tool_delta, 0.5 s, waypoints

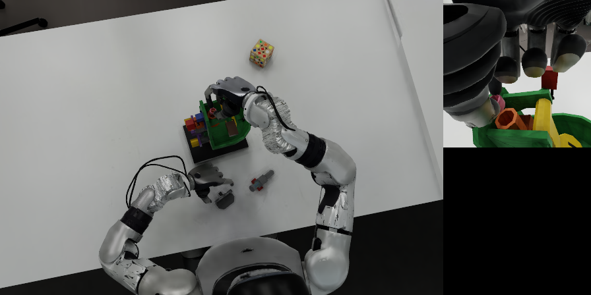R -20 608 238, -45 86 -23, 47 0 -89, 11, tips -6 -85 130, -8 -110 130, 2 -77 89, 16 -82 84, 33 -86 75. L -11 814 72, 29 87 -40, 80 1 60, 66, tips -11 59 137, -12 139 132, 3 80 84, 18 83 80, 32 84 73. Camera 864, 0 97 24, 100 0 0

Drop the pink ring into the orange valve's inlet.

R505498511501502499489t500500500i500500500r500500500 L500500500500500500504t500501500i500499500r500500500
